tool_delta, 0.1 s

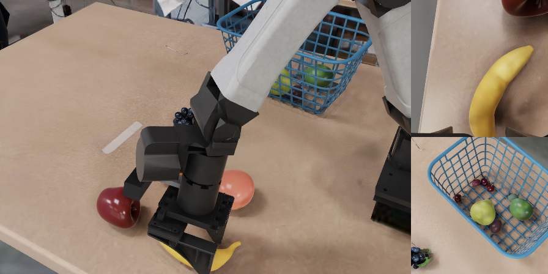R 3 567 413, -20 97 -11, 27 17 95, 74. Camera 605, -1 63 78, 100 1 0

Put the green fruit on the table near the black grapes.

R495535442500501498499
